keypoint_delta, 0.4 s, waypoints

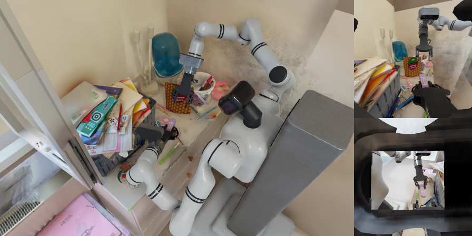R 18 819 741, -26 75 -60, -91 0 40, 50. L -33 879 642, 29 41 86, 95 1 -32, 29. Camera 1049, 0 78 62, 100 0 0

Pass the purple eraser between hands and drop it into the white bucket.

R496505496505495494496495495 L506490507492499502523499494
